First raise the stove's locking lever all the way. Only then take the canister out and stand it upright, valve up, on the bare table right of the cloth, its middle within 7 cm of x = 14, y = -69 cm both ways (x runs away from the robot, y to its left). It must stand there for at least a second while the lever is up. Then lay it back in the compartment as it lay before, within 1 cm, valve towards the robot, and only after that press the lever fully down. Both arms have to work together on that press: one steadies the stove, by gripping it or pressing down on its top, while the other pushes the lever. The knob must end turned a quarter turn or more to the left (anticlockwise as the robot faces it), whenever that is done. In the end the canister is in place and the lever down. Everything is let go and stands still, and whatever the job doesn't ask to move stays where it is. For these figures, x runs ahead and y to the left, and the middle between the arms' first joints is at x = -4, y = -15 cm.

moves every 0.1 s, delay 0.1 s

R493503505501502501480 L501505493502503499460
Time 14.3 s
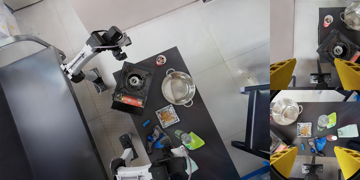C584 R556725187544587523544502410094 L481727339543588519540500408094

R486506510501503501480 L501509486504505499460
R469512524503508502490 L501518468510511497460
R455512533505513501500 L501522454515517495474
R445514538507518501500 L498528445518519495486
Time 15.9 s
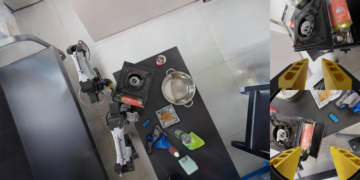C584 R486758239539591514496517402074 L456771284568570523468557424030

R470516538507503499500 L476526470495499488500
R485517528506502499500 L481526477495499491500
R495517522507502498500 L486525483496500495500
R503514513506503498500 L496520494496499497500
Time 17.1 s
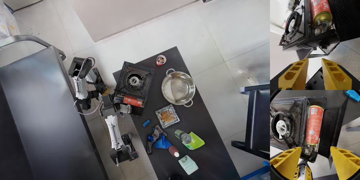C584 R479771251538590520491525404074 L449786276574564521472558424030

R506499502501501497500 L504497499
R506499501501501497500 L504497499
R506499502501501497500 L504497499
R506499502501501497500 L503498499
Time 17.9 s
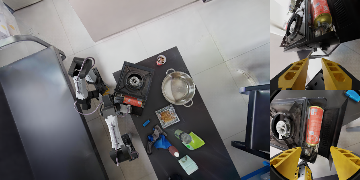C584 R480771251539590520491526404074 L450785276576562521472560425030

R503500501
hold
hold
hold
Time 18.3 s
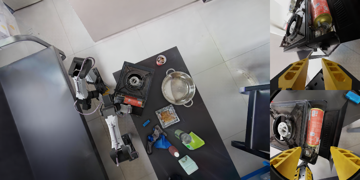C584 R480770251541589521491527404074 L450785276576562521472559425030

R502503500 L502502502
R502505501501501500500 L504505503
R504509501 L509511506
R505512502502502500500 L512515508500502500500
R507513502502502500500 L514515510501503500500
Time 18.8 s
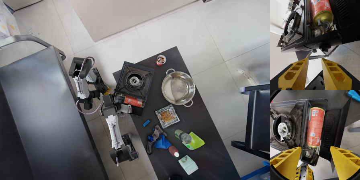C584 R481773252541589522489529405074 L452790277575563520473557423030

R506512501502502499500 L513512509503503500500
R505509501 L511508507504503499500
R504508501501501499500 L509507506504504499500
R505508501 L507505505503503500500
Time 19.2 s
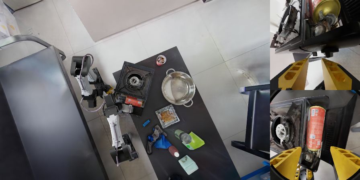C584 R483776253541588524488532406074 L456794280575563520472558423030

R505508500501501500500 L506504504502503500500
R504507500 L505503502
R503507500 L505504502
R503507501501501500500 L505504502
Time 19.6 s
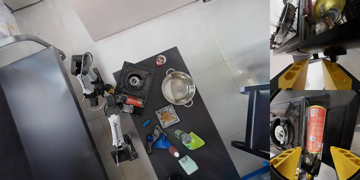C584 R484779254542587525486533407074 L458796281575563519471558424030

R502505500 L504502502
R502505499 L503501501
R501503500 L502501500
R501503500
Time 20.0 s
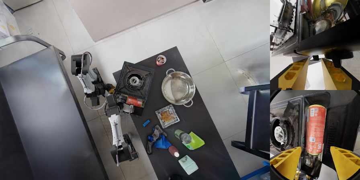C584 R484780254542587526486534407074 L459797282575563520471559425030

R501502499
R501502499
hold
hold
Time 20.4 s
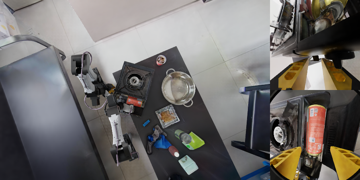C584 R485780254542587525485534407074 L459797282576562520470560425030

hold
hold
hold
L500500499500500500495
L500500499500500500495
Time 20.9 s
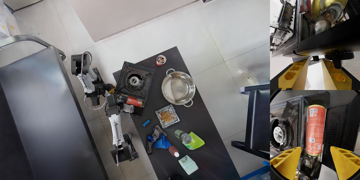C584 R485781254542587525485534407074 L459797282576562519470559425028

L500500500500500500492
L500500500500500500492
L500500500500500500492
L501499500501500499492
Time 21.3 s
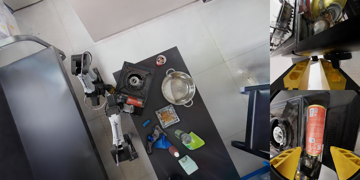C584 R485781254542587525485534407074 L459798281575563518470558424017

L501498501501500499493
L501498501501500499493
L501498501501500499495
L501498501501500499506
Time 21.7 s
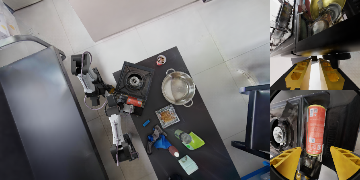C584 R485781254542587525485534407074 L459798281575563518470558424016

L504491498500500496500
L508484494499500493500
L509477493498500493500
L511470492498500492500
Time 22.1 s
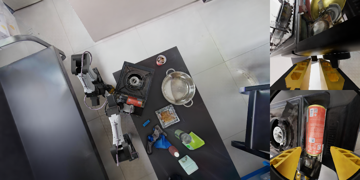C584 R485781254542587525486534407074 L459797281574564519469558424016

L512465492498500490500
L515462491498500488500
L516461491498500487500
L517461492498501486500
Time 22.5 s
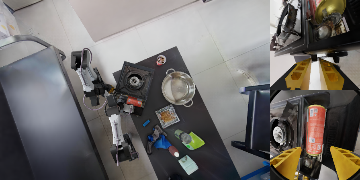C584 R485781254542587525486534407074 L458792281572566519468556424016

L517461492498501486500
L517461493498501486500
L517463493498501486500
L516467494499500486500
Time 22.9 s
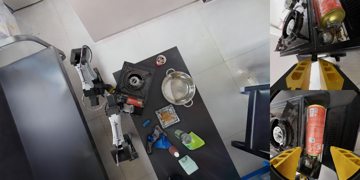C584 R485781254542587525486534407074 L459787281573566518468556423015

L515471494499500486500
L515472493499500486500
L513479494499500488500
L511484495500501490500
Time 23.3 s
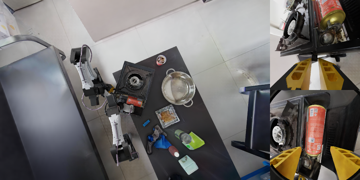C584 R485781254542587525486534407074 L459786281573566518468556424015

L510488496500501491500
L509490497500500492500
L508493498501500492500
L507496499502500493500
L506497499502501494500
L506497500501501494500
L506497500501501494500
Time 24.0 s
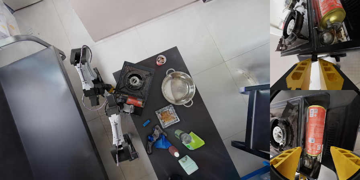C584 R485781254542587525486534407074 L459787282572567519468557424015

L506497500501501494500
L506497500501501494500
L506496500501501494500
L506496500501501494500
L506496500501501494500
L506496500501501494500
L506496500501501494500
L506496500501501494500
L506496500501501494500
L506496500501501494500
L506496500501501494500
L506496500501501494500
L506496500501501494500
R501502501501500499500 L506496500501501494500
R503505502503501499500 L505497500501501494500
R507511502505502498500 L504497500501500496500
R511515502507503498500 L503498500501500497500
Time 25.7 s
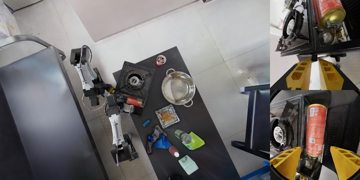C584 R485783255542586528485537408074 L459787282572567519468557424015

R514516502508504497500 L503498500
R514514502509504497500 L502498499500500498500
R510507501506503497500 L502498500
R509505500506502497500 L501499499
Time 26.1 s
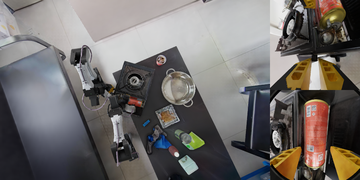C584 R489789256545583534483545412074 L459787282572567519468557424015

R507503503507502498500 L501499499500500499500
R507503501506502498500
R507502501506502498500
R506502502506502499500
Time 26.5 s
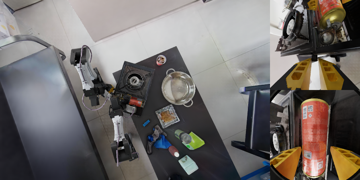C584 R490792257547579539482552416074 L459787282572567519468557424015

R505502501506502499500
R505502502506502499500
R506502503506502499500
R506502502504502500500
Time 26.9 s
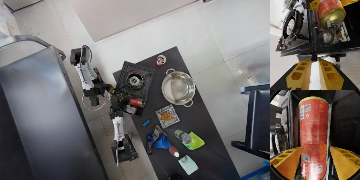C584 R491793257548576544483557420074 L459787282572567519468557424015

R506502502503502500500
R506501501
R506501501
R506501501
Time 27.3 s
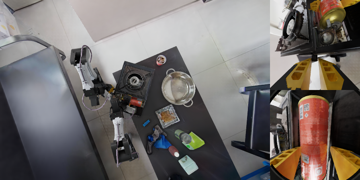C584 R491794258549575545483559421074 L459787282572567519468557424015

R506501501
R506501501
R506501501
R506501501
R506501501
R506501501
R506501501
R506501501
R506501501
R506501501
R506501501500502501460
R506501501500502501460
R505502498499501500460
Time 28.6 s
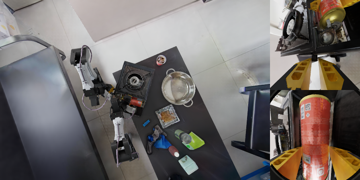C584 R491793258549574546482561422066 L459787282572567519468557424015

R505502498499501500460
R505502498499501500460
R505497498
R506492498
R507476498
R508460499
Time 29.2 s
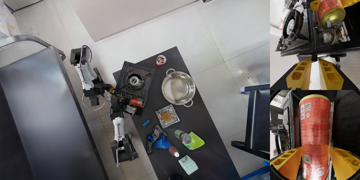C584 R492793257549575544483558421066 L459787282572567519468557424015

R507443500504502502490
R504430505509502503490
R505425500514502504490
R511426492518504504490
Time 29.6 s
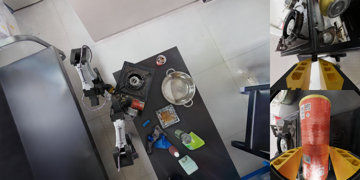C584 R495782252549578539481554418066 L459787281572567519468557424015

R522434477521507505490
R532442463522510504490
R540456447522513505490
R539467441522514507490
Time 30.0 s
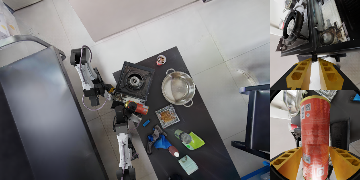C584 R504765241549571550470568433066 L459787281572566519468557424015

R537472440525515510490
R534473442527516512490
R531474443530518516490
R529475445532519519490
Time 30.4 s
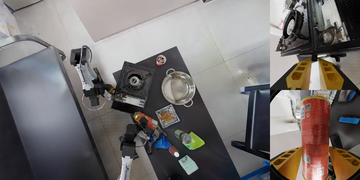C584 R520757218557562554449578464066 L459787281572566519468557424015

R525477447537520524490
R521476452541519526490
R513479457541511522490
R508473466541502514490
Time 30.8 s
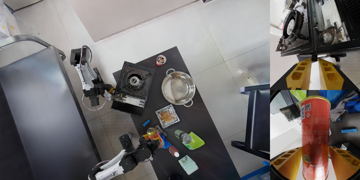C584 R535756189567561543427565521066 L459787281572566519468557424015

R511465465541499506490
R520454458541501497490
R529447453536502486490
R533449448528505481490
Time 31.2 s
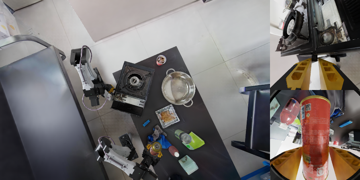C584 R537758171559558556422522559066 L459787281572566519468557424015

R536457440521510482490
R536465434518514487490
R531476441516514490490
R528486447516514493490
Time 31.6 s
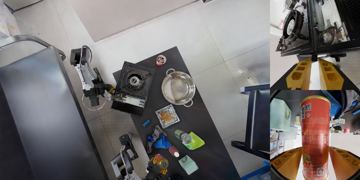C584 R546755149568545559433505574066 L459787281572566519468557424015

R522500461512511493490
R520508470509509493490
R515515481507507493490
R511520491508505493490
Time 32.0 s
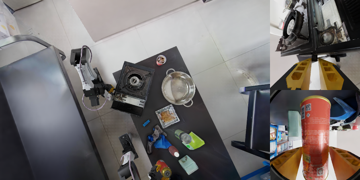C584 R551764137572543555439502579066 L459787281572566519468557424015

R508519498508504494490
R507514500508503493490
R507503499507503493490
R507497500506503492490
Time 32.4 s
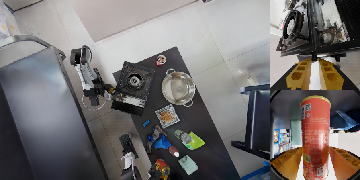C584 R551775137572542556439497580066 L459787281572566519468557424015

R507490499505503492490
R507486499505503492490
R507484499505503492490
R507484499505503492490
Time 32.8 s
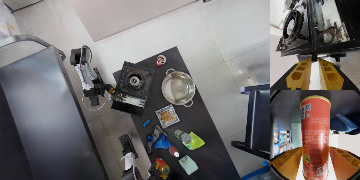C584 R551777137572542555440498580066 L459787281572566519468557424015

R507484499505503492490
R507484499505503492490
R507484499505503492490
R507484499505503492490
R507485499505503492490
R506487500504502494490
R505490500503501495490
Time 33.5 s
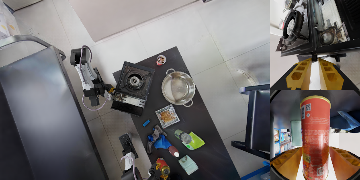C584 R552775136574538555441499581066 L459787281572566519468557424015

R504492500502501496490
R503492499501501497490
R503493500501501497490
R503493500501501497490
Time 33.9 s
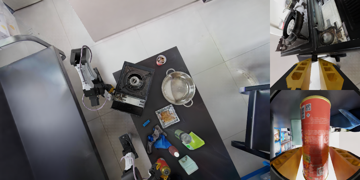C584 R552775136575537555441498581066 L459787281572566519468557424015

R503493500501501497490
R503493500501500497490
R503493500501500497490
R503493500500500496490
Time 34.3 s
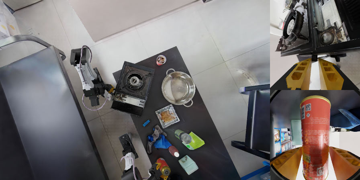C584 R552775136575537555441498581066 L459787281572566519468557424015

R503493499501501496490
R503493499501501497490
R503493500501500497490
R503495500501500497490
R503497500500500497490
R503501500500500497490
R503505500501500497490
R503504501502500497490
R502504502502500497490
R503503502501500497490
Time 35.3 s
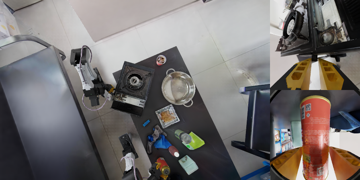C584 R552777136575537555441497581066 L459787281572566519468557424015

R503503502501500497490
R502503502501500497490
R502503502502500498490
R502503502
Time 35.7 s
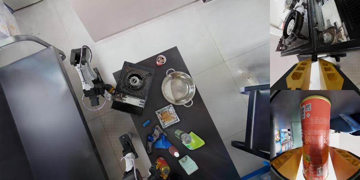C584 R552779136575536555441499581066 L459787281572566519468557424015

R501504502
R501505503
R500505503
R500505503
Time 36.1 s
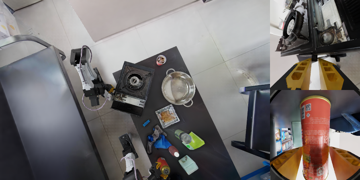C584 R553779136576534555442500581066 L459787281572566519468557424015

R499505503
R499505503
R499505503
R499505503
R499505503
R499505503
R499505503
R499505503
R499505502
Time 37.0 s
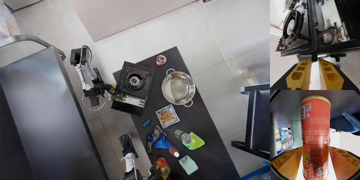C584 R553779136577533555442499581066 L459787281572566519468557424015

R498505502
R498505502
R498505502
R498505502500500502530
R498505502500500502530
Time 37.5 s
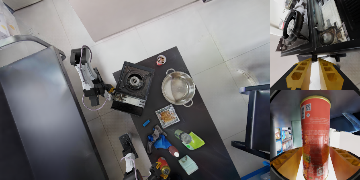C584 R553779136577533555442499581070 L459787281572566519468557424015

R498505501500500502523
hold
hold
hold
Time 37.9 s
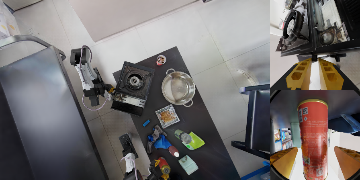C584 R553780137577533555442498581094 L459787281572566519468557424015

hold
hold
hold
hold
hold
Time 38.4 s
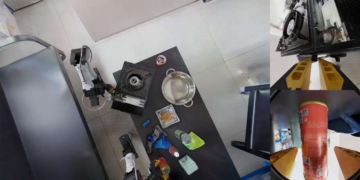C584 R552780137576534555442498581094 L459787281572566519468557424015

hold
R501498499
R501498499
R501498499
R501498499
hold
hold
R500498499
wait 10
R501499499499500499460
R501499499499500499460
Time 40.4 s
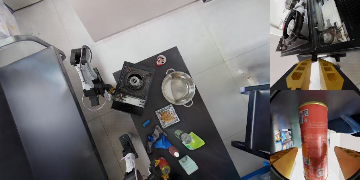C584 R552781137576534555442498581073 L459787281572566519468557424015

R501499500499500500460
R500499500499500500460
R500498500500500500460
R500499500500500500460
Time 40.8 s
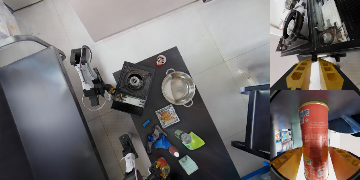C584 R552781136576534555442498582065 L459787281572566519468557424015

R501491500
R501483499
R502463500
R505444498498500497490
R507430497497500495490
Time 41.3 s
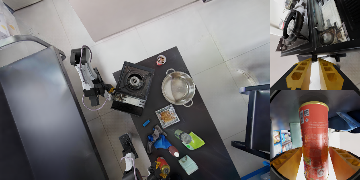C584 R551773138574537556442495581065 L459787281572566519468557424015

R508427499497500495490
R504435510495497494490
R501443519493495493490
R494456535489490491490
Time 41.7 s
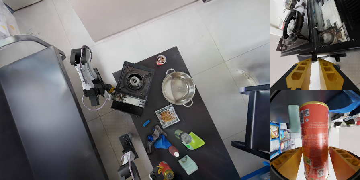C584 R551753140574538556440500580065 L459787281572566519468557424015

R489465546484487488490
R482477560479482486490
R477487570477479486490
R473497576477478488490
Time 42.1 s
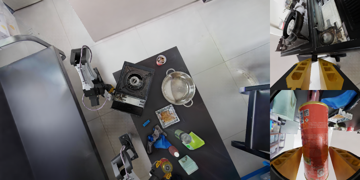C584 R546744159568542560428525564065 L459787281572566519468557424015

R472500576477478488490
R470503573479480491490
R468506571482482495490
R467513565482485499490
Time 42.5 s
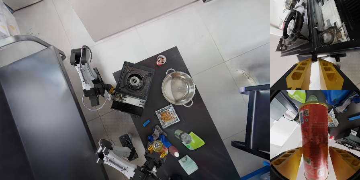C584 R536741186558549565424560523065 L459787281572566519468557424015

R467518558480489500490
R471526548474491496490
R479528541468493488490
R486526537466494480490
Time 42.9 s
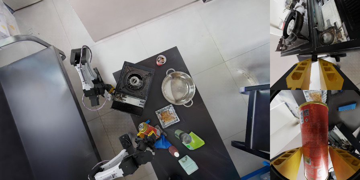C584 R517745212535560572429567478065 L459787281572566519468557424015

R492523539466494476490
R493515543470494475490
R491502550476492475490
R486495555482492478490
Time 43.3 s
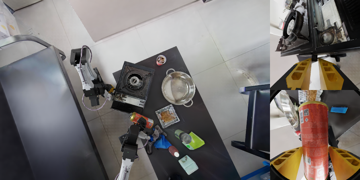C584 R507758227533580550450560438065 L459787281572566519468557424015

R482497558483491481490
R480499556485492484490
R480503554486493485490
R484509546490495487490
